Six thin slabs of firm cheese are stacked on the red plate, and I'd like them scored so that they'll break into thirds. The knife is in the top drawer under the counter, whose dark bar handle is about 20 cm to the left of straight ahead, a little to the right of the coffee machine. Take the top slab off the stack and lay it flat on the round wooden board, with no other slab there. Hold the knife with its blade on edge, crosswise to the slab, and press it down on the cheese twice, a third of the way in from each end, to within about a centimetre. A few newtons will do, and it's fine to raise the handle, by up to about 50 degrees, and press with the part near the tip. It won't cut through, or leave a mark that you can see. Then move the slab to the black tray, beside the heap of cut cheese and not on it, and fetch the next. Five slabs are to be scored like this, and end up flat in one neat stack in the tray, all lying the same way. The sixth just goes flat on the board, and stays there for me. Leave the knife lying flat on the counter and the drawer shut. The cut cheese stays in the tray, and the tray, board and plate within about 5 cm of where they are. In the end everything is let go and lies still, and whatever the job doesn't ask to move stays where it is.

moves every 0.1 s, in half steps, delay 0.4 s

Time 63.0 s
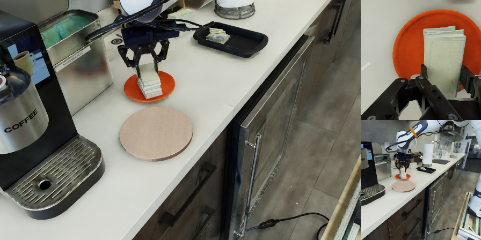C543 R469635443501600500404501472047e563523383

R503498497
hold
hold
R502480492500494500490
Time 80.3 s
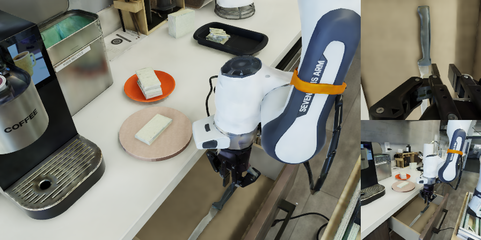C543 R521668367500600500577500436020e576506358

R493562513508504510540
R498578510508504510536
R500580502505504505527
R498576500503504503519
R496570499502504500510
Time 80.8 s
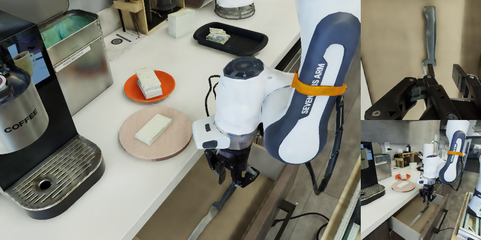C543 R520670369496600502577504437036e573507358

R494564501
R491558502499504496500
R489550504496504493500
R485540505492504490500
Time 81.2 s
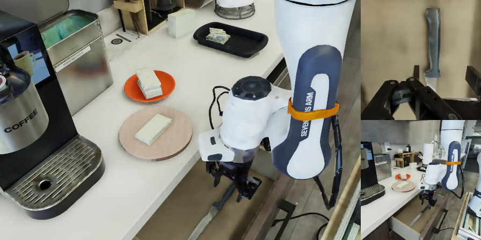C543 R520680370493600505577509437067e561515358

R486530507489504487500
R492520506491504488500
R497510505494504490500
R499514512498502489500
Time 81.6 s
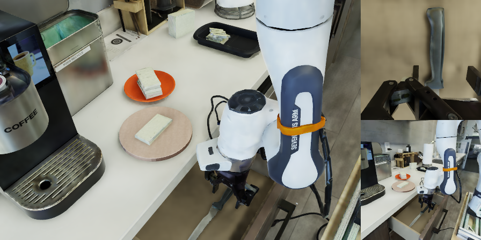C543 R520688370494600504577507437068e554521359

R499516514498500489500
R499516514498500491500
R497516514498500491500
R497516514500500492500
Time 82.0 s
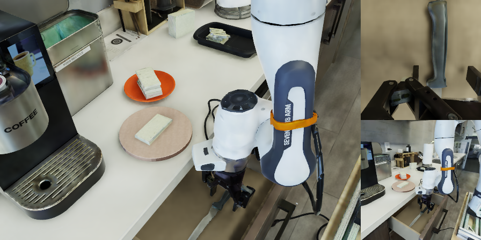C543 R518689369496600501576504435068e553522363

R499516514500500492500
R499516514500500492500
R499516514500500492500
R499516514500500492500
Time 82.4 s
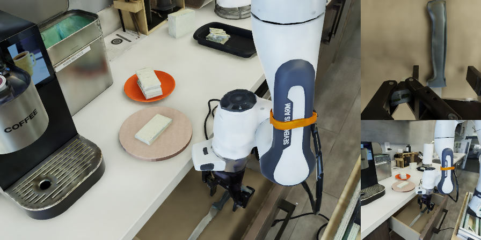C543 R518689369496600500576503435068e554522364

R499516514500500492500
R499516514500500492500
R504510511501504494500
R509504506503508497500
R513504505504512499500
R516502500506514501500
R514508493503512503500
R513512489502510500500
R510510492502510500500
R507506497502510500500
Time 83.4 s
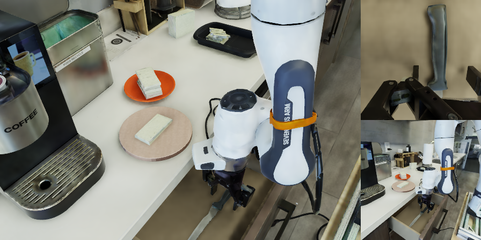C543 R519689370496600502575504434068e553522363

R504502499502508500500
R504500499502508500500
R504500499500508498500
R505498497500508498500
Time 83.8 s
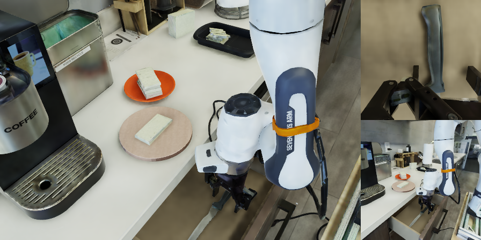C543 R520691369495600502574505433068e552524361

R505498497
R505500495
R505500495
R505498497
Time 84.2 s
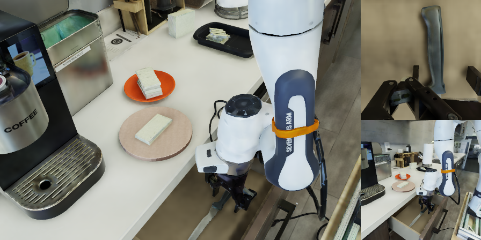C543 R520691370495600503573506431068e551524361

R503498497
R502498499
hold
hold
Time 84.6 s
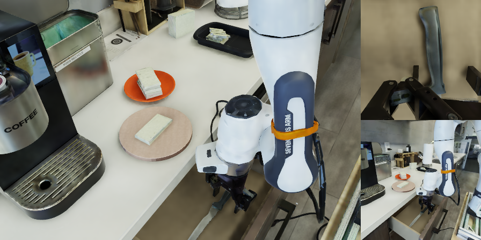C543 R520691370495600503571506430068e551524360

R500498498500500500460
R500498500500500500460
R500498500500500500460
R500496500500500500460
R500498500500500500460
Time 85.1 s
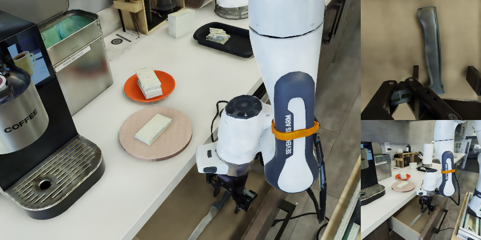C543 R520691369496600503571505430067e551524360

R500498500500500500463
R502498500500500500470
R502498500500500500470
R507476496497500495470
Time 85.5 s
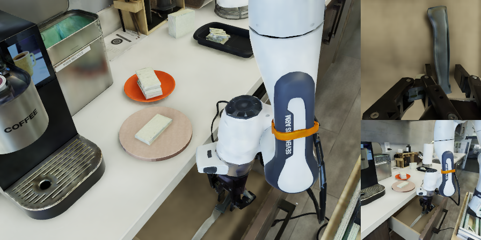C543 R520691369496600503571505430034e551524360

R514456491496498493490
R514408491494500492490
R512368495495500497490
R510330502
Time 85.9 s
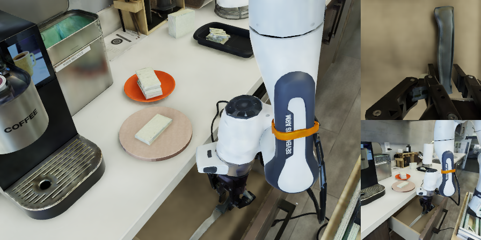C543 R521691369496600503571505430029e552523360

R511308507
R516298510501494502490
R519296509503494503490
R519302509501496502490
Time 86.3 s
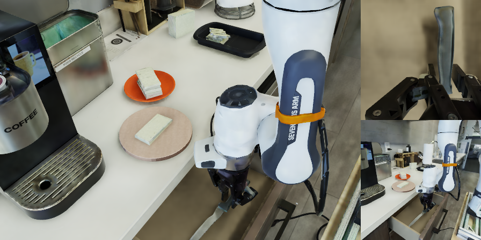C543 R522682366501600500570499429029e562515361

R516306510499500504490
R515346514482514498490
R510386517465528494490
R498434518451538488490
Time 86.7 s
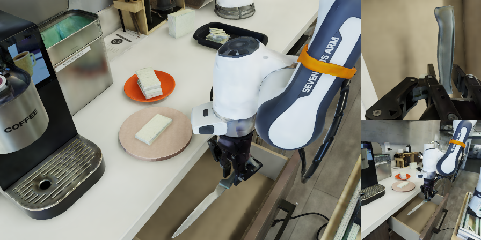C543 R522656366503600498569497428029e590501353

R485470519444544487490
R473488518440546484490
R465498518439548479490
R457496518439550479490
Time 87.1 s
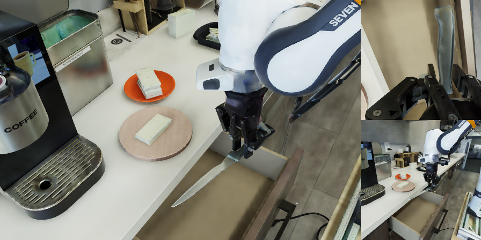C543 R527633366506599488561487422029e613498344

R452492519440550477490
R453486516442550478490
R456480514442552478490
R458476513442554476490
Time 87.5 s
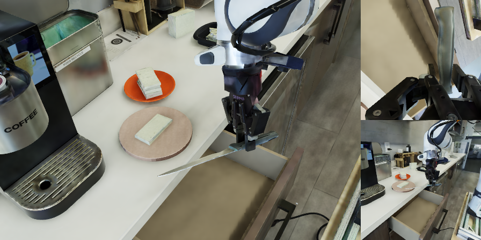C543 R527629364507590457538458418029e609498349

R460472511442554474490
R464466512443554472490
R466464513443554472490
R468460515443556472490
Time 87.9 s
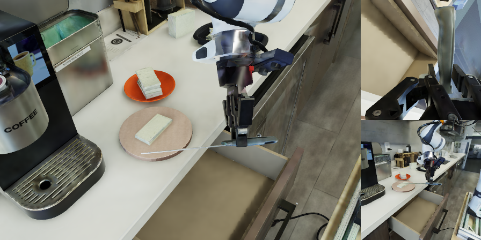C543 R522624361501571430513430429029e598499357

R469458517441556472490
R470456522441556470490
R474456525441556470490
R472454530439556469490
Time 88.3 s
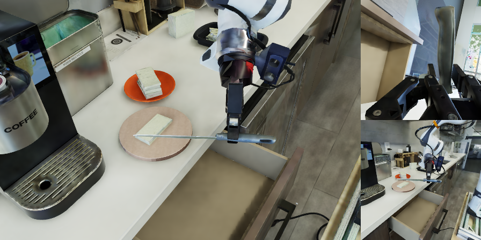C543 R518617358487547413489412454029e593501363

R469452534439556469490
R465460545441554470490
R461472552441552470490
R467506554455542475490
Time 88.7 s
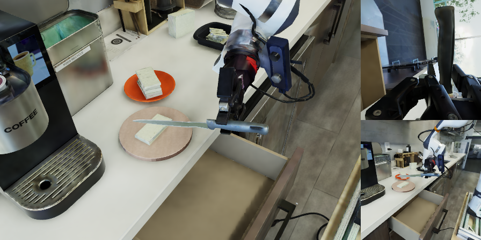C543 R513607358467522408470405488029e592502366

R472536551464532479490
R482562543477520484490
R485574536487512487490
R491564531492506490490
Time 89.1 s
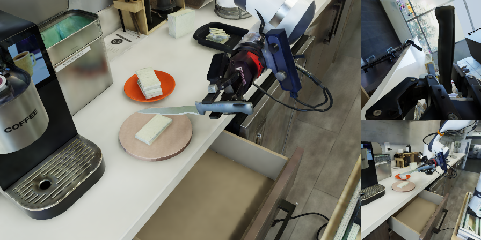C543 R507598362446501416462411524029e592502368

R494548527496504493490
R496534526
R498528524
R499526522
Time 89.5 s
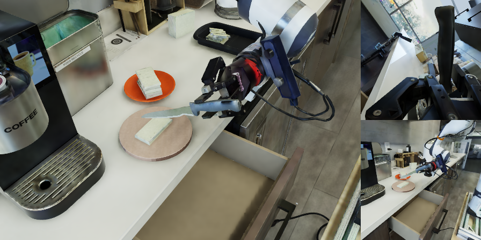C543 R504602365437494422460417538029e588504371

R499524520
R500524518
R501520515
R502514509
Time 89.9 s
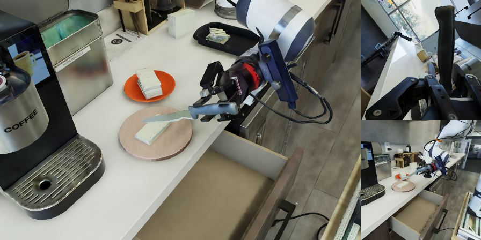C543 R503604365437494423459418540029e585506373

R501506502
hold
R503498497
R503496497
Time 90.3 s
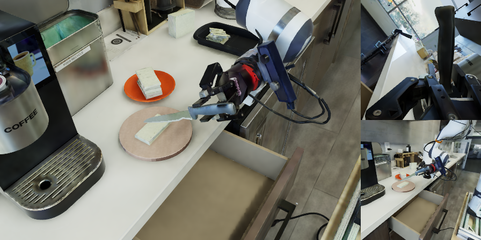C543 R503607368436494423459418541029e584507375

R503496497
R503496497
R503496497
R503496497
R503496497
R503498497
R503498497
R503500495
R503500495
R503502497
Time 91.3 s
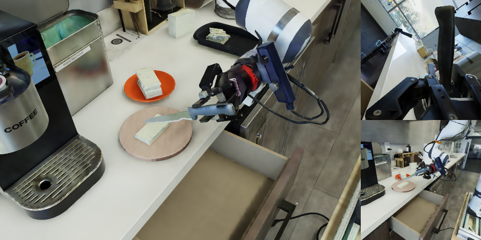C543 R503607368436495424459418540029e583507375

R503502497
R503502497
hold
hold
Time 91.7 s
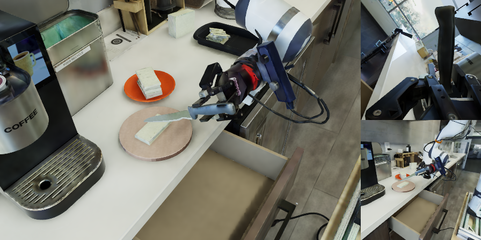C543 R503607368436495423459418540029e584507375

hold
hold
hold
R500508500
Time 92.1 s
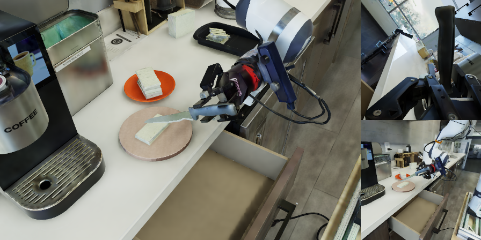C543 R503607368436495423459418540029e584507375

R502514499
R505518497
R507524496
R507528496
R507530497
R504532499
R504534499
R504534499
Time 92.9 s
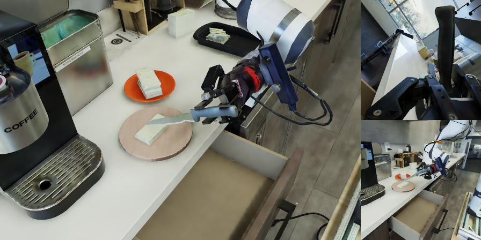C543 R504608367436495423458419540029e584507375

R504536499
R506536499
R506534499
R504528501
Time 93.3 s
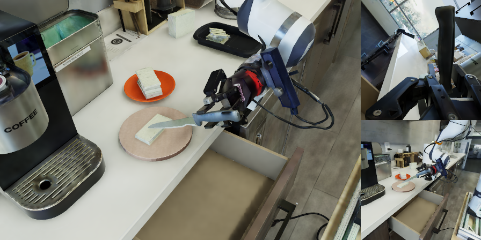C543 R505610366436495423458419540029e583508376

R501522502
R501520504
R501520504
R499518504
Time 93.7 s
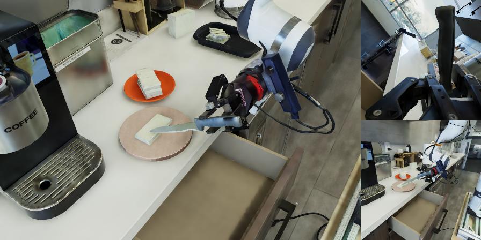C543 R506613365436495423458418540029e581509377

R499516506
R499514506
R496512507
R496512507
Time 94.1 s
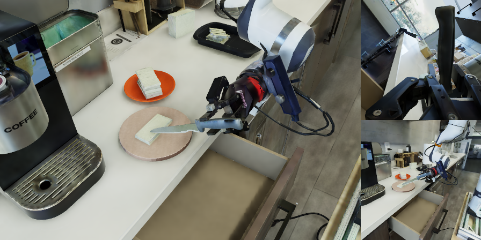C543 R506614365436495423459417539029e581509377

R496510507
R496510507
R496510507
R496510507
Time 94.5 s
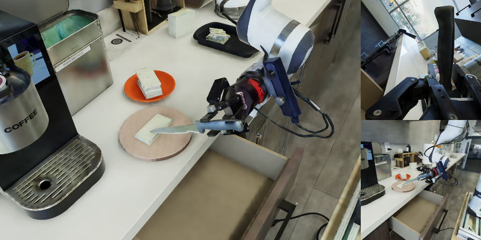C543 R506614365436494423460417540029e580510378

R496510507
R496510507
R496510507
R496510507
R491490512
R484470515
R476444521
R469416526
R477410536
R490410541
R512438544
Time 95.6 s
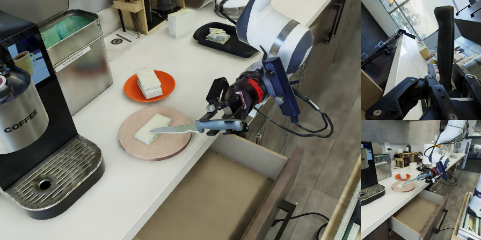C543 R506614365437494423460418540029e580510378

R531466542502500500490
R535490527
R528504511
R519508496
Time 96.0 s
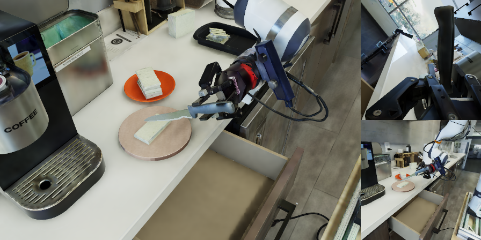C543 R503606371436495423458419540029e583508376

R515512487498496508490
R511502488500498508490
R506490493500498510490
R503478497500498508490
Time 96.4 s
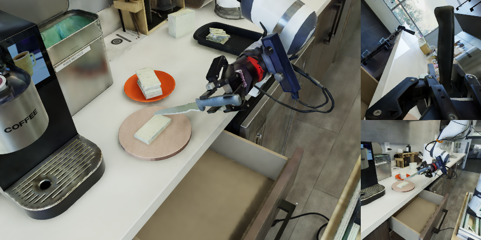C543 R507608375436498424456419540029e584508377

R501476496498498508490
R501476496499498506490
R501476496499498506490
R500476498499498506490
